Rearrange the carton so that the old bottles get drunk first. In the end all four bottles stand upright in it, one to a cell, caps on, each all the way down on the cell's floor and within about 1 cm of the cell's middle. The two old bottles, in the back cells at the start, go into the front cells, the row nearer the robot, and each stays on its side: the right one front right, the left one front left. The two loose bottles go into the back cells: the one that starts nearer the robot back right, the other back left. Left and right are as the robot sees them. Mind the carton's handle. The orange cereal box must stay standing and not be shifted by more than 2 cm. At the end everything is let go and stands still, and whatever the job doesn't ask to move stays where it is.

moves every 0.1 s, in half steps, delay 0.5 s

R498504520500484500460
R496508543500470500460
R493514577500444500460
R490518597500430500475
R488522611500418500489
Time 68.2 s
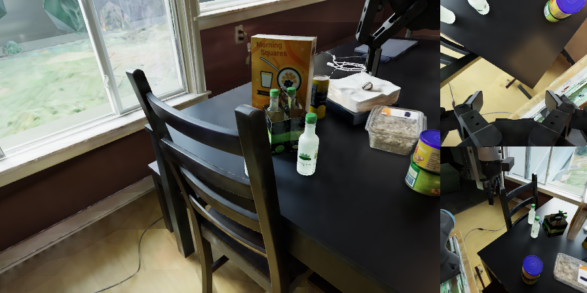C533 R561539345500600499596500474085

R488522611500418500500
R488522611500418500500
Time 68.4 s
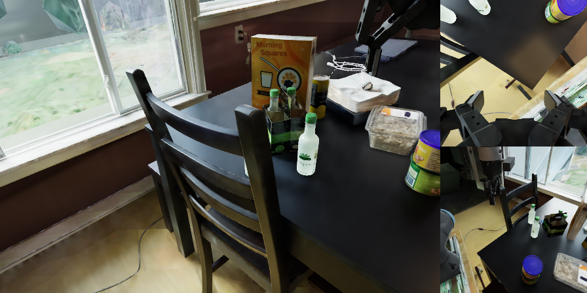C533 R561539347500600499598500478075

R488522611500418500500
R488524611500420500500
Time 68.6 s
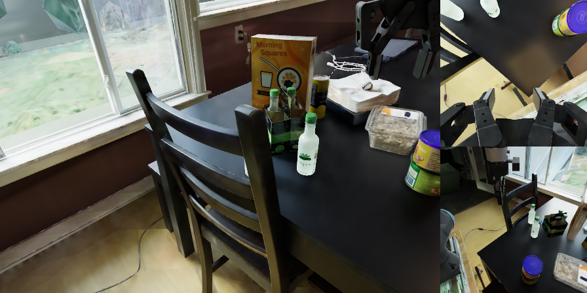C533 R560540354500600499600500496048

R488524611500420500500
R488524611500418500500
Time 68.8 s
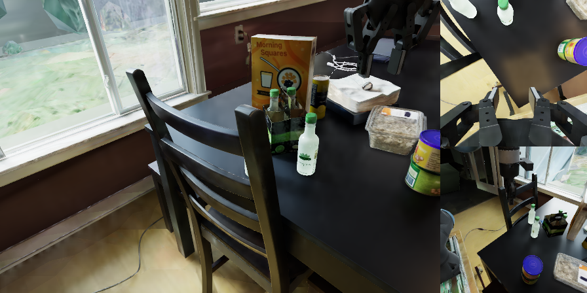C533 R559542364500600499598500521042

R488522611500418500500
R487522609500418500500
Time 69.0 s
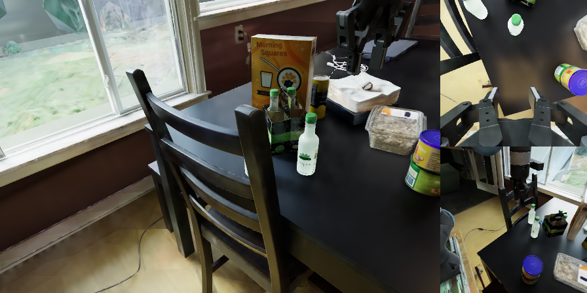C533 R558544374500600499589500545042

R487524609500418500500
R485524610500418500500
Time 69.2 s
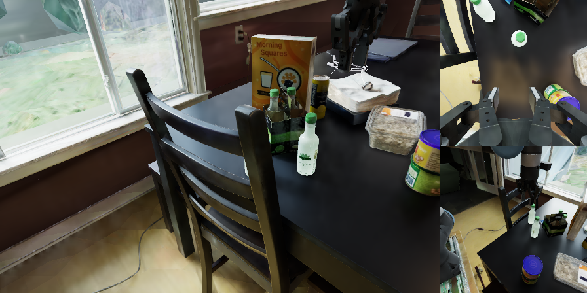C533 R557545385500600500575500566042

R486524612500420500500
R488520589498436500500
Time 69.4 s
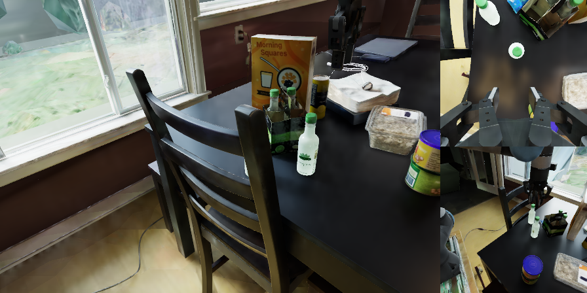C533 R556547395500600500556500583042

R492518567498450500500
R494512529498474500500
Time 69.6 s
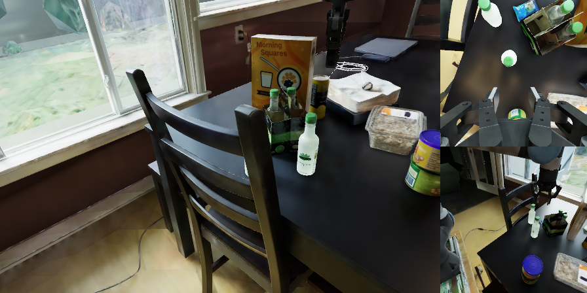C533 R555549405500600500533500594042

R497508510500488500500
R498504498
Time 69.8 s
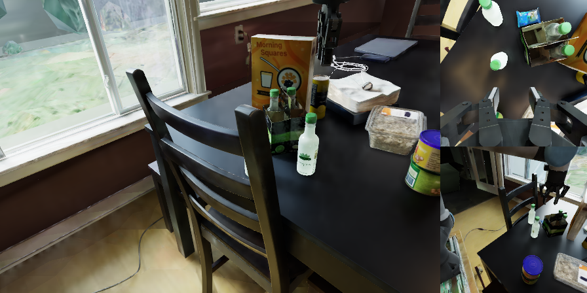C533 R554551415500600500508500600042

R498502498
R498502498
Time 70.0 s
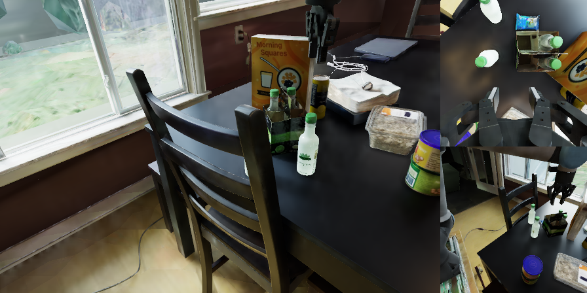C533 R553552424500600500488500599042

R498504496
R498502496
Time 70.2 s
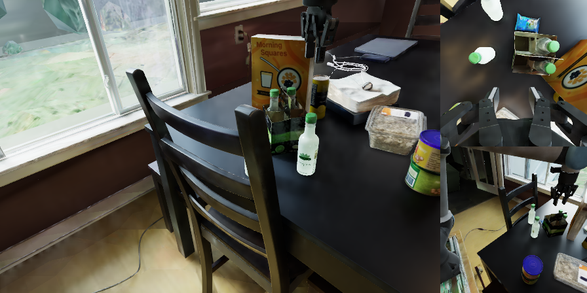C533 R553553426500600500480500598042

hold
hold
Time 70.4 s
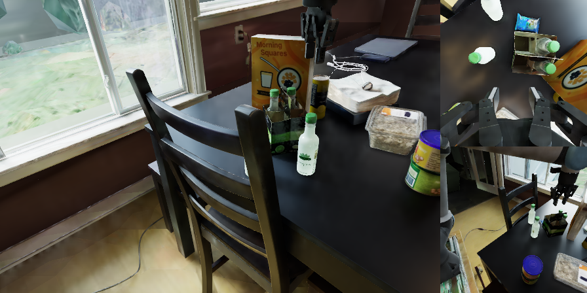C533 R553553427500600501480499598042

hold
hold
R497512512499500494500
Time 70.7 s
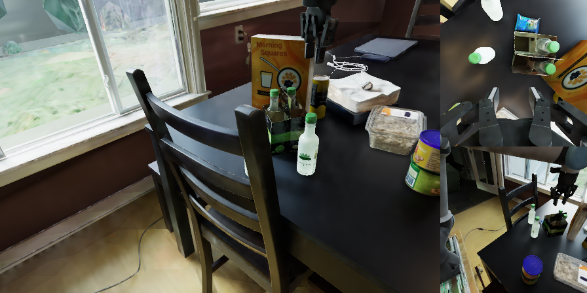C533 R553553426500600500480500598042

R492524525501502490500
R483552554504502478500
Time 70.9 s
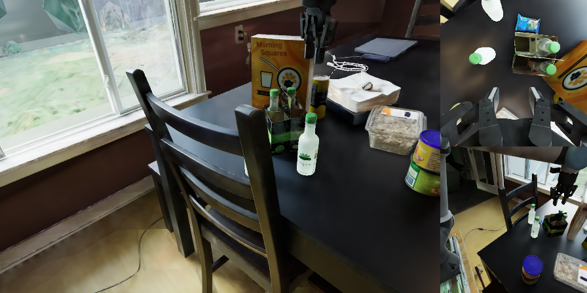C533 R553553426500600500480500598042

R474570572505504469500
R469582587507502463500
R471580587507504465500
R478562566506502473500
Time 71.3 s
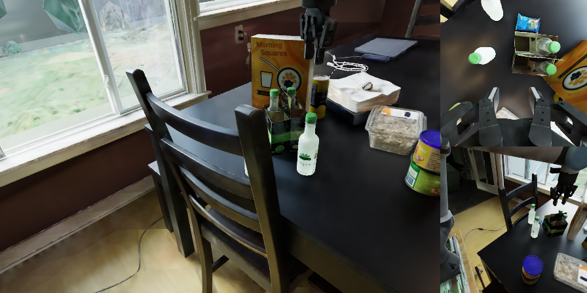C533 R552554427501600500480500598042

R484544548504502482500
R492520523501500492500
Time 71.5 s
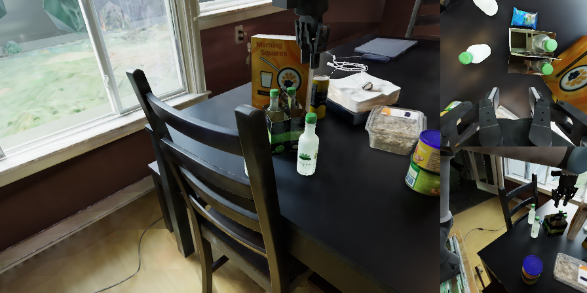C533 R551559432509600501481500598042

R497508512
hold
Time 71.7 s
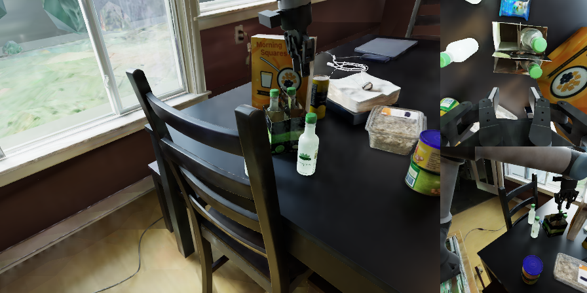C533 R548566439520598503482501598042

hold
hold
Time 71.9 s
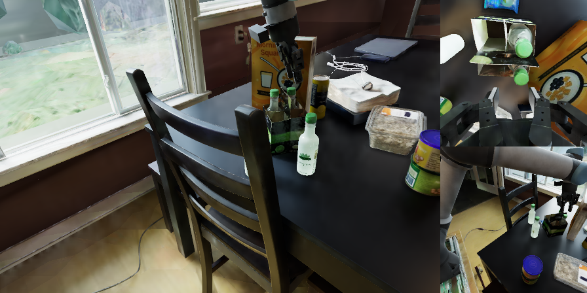C533 R546572445528596504483501599042

hold
R500516502
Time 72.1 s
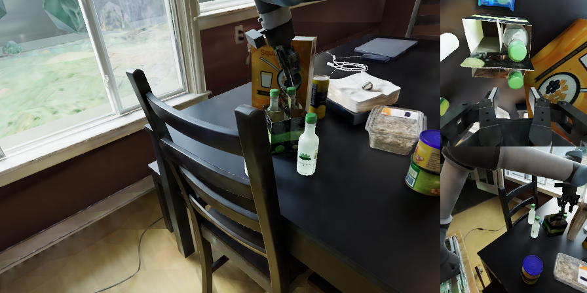C533 R545573447530595505483501599042

R500532502
R500550502
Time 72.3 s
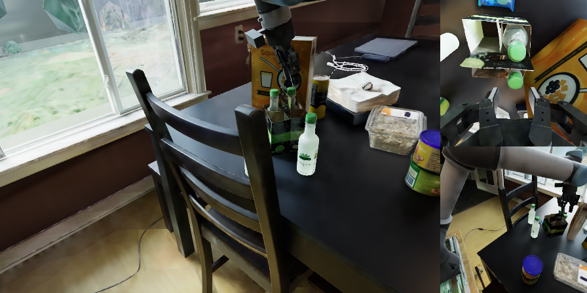C533 R545573447530595505483501599042

R500556502
R502546500
R502532500
R502516500500500500460
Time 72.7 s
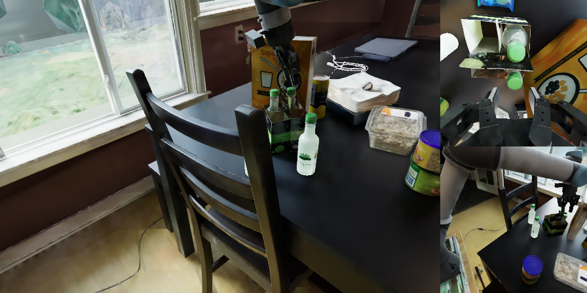C533 R545575447530595505483501599042

R502510500500500500460
R502502500500500500460
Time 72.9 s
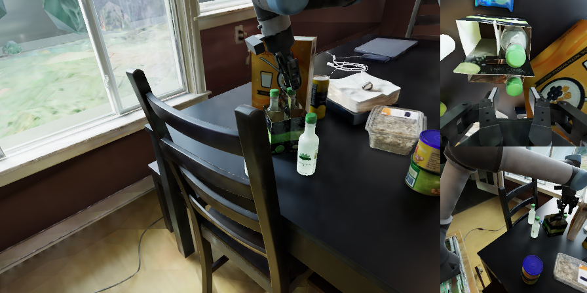C533 R545579447530595505483500599042

R502500498500500500475
R502498498500500500476
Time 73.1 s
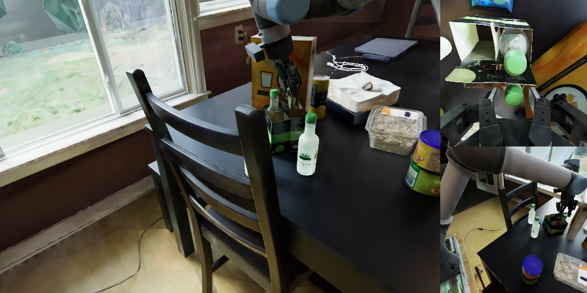C533 R545583447530595505483500599042

R502500498500500500476
hold
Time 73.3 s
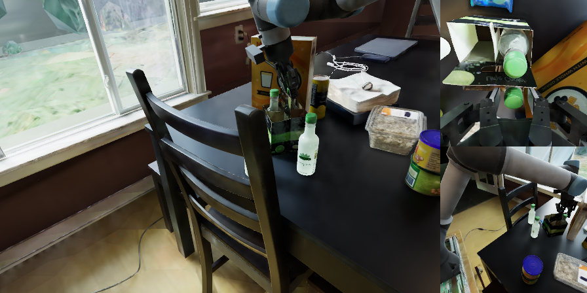C533 R545584447530595505483500599032

hold
R502476500
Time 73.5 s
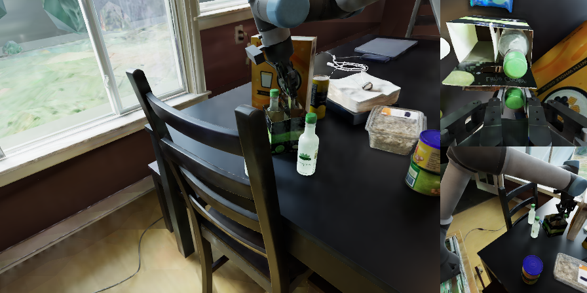C533 R545584447530595505483500599024

R502454500
R504404502
R504370504
R503344508
R501344508
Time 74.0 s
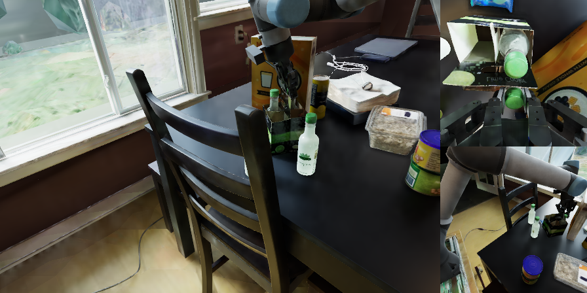C533 R545584447530595505483500599024

R501376492
R504408476
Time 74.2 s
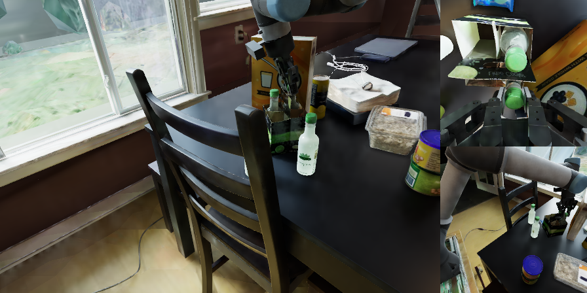C533 R546579447530595505483501599024

R507458439
R509486417
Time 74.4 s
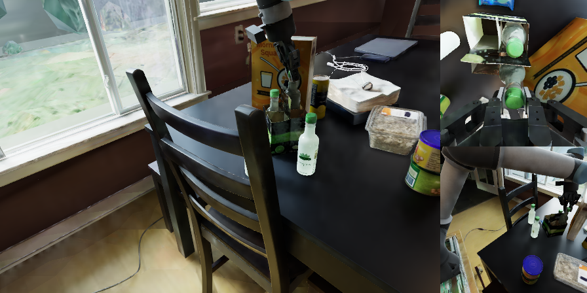C533 R546568447530595504483501599024

R506518429
R503530462
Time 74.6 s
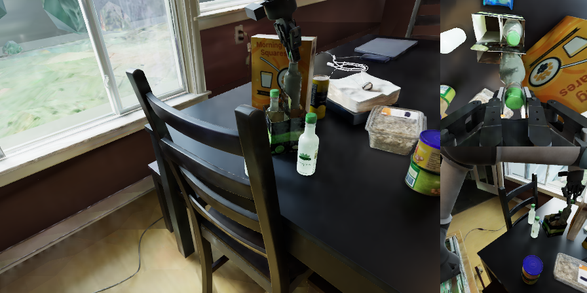C533 R546555448530595504483501599024

R499522492
R498508496
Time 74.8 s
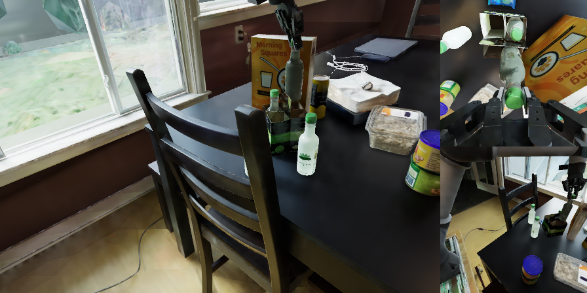C533 R546548445530595505483501599024

R496494500
R498494500
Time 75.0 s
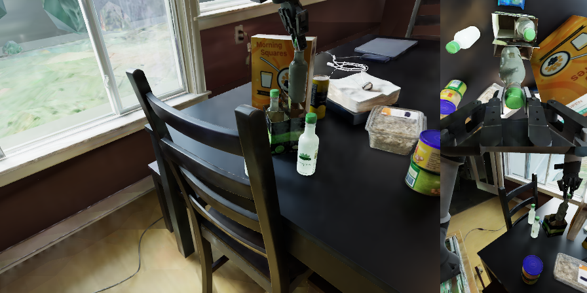C533 R547548437530595504483501599024

R498494500
R498496500
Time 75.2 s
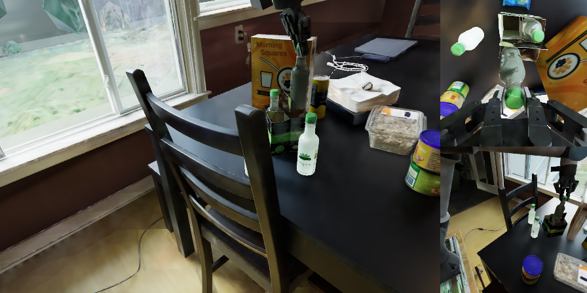C533 R548551435530595505483501599024

hold
hold
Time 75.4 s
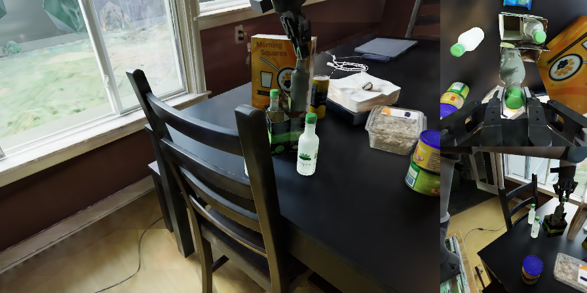C533 R548552434530595505483501599024

hold
R500516500
R498532498
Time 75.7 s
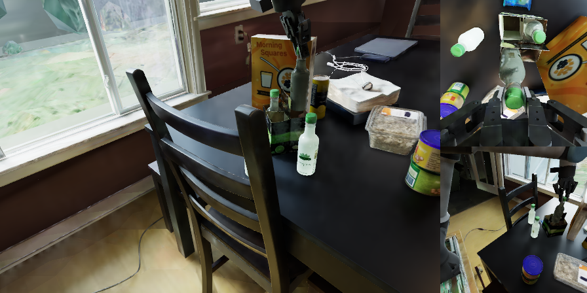C533 R547552434530595505483500599024

R498552498
R498560498
R500590498
R502614496
R502626496
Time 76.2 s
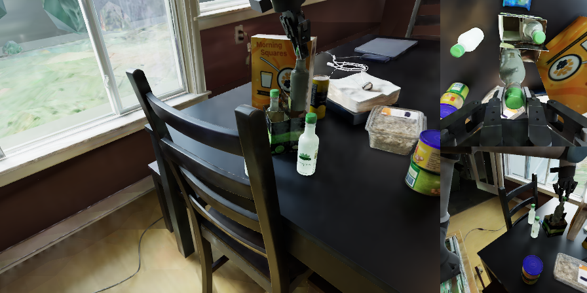C533 R547553434530595505483500599024

R502618496
R500586498
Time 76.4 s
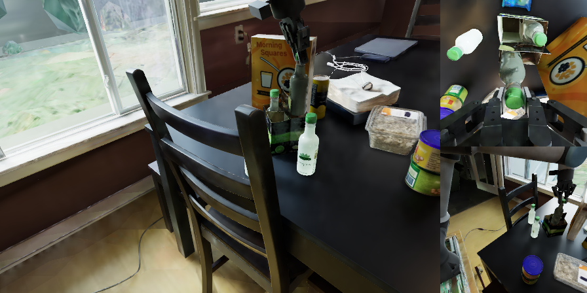C533 R547556434530595506483499599024

R502560496
R500528498
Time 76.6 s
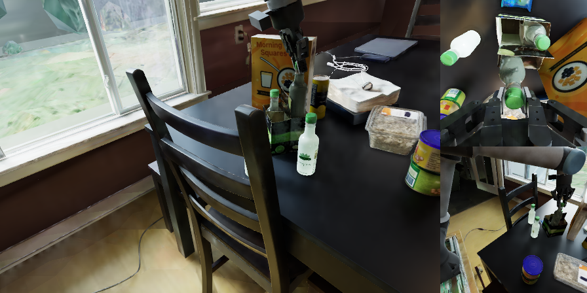C533 R547564434530595506483499599024

R502520496
R502510498
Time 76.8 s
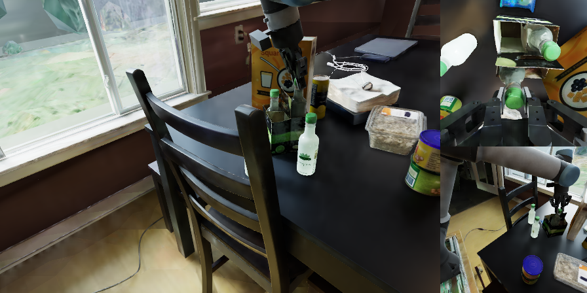C533 R547574434530595506483499599024

R502510498
R502510498
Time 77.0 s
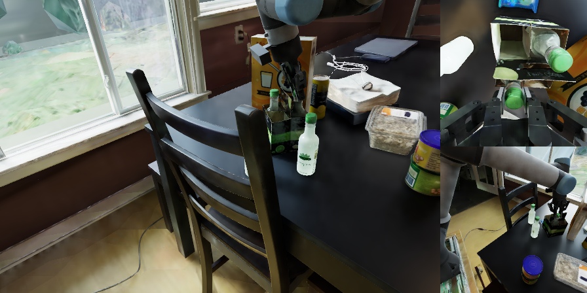C533 R547581434530595506483499599024

R502510498
R502506498
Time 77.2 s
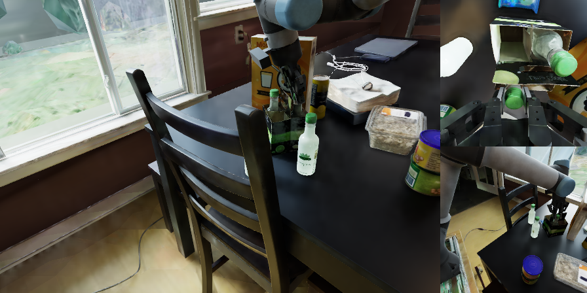C533 R547583434530595506483499599024

hold
hold
R500502500500500500514
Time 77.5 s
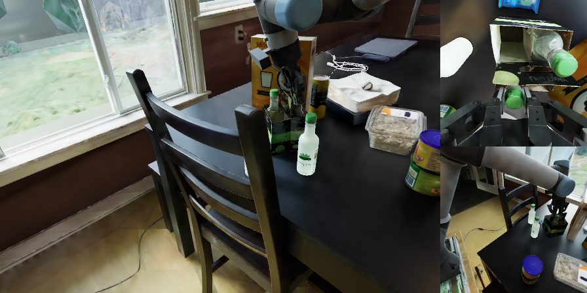C533 R547583434530595506483499599024

R500500500500500500511
R500500500500500500511
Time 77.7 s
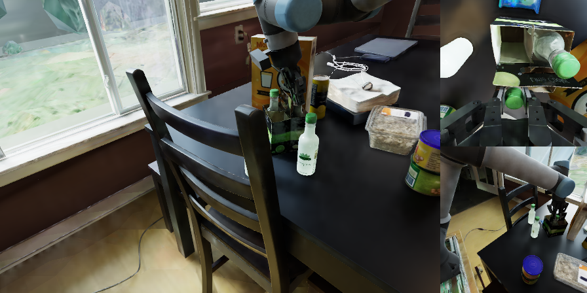C533 R547584434530595505483500599024

hold
hold
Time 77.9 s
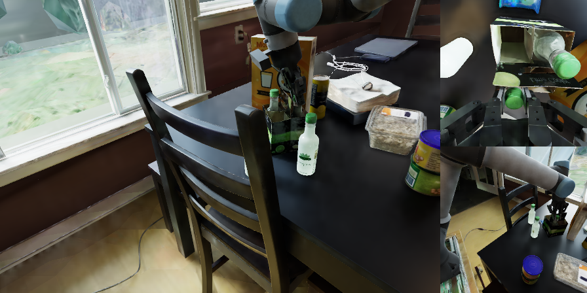C533 R547584434530595505483500599024

hold
R500478500
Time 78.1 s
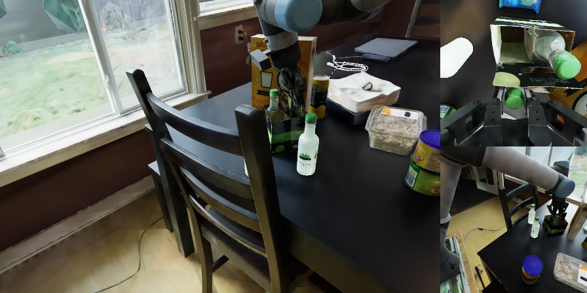C533 R547584434530595505483500599028

R500454500
R493432507
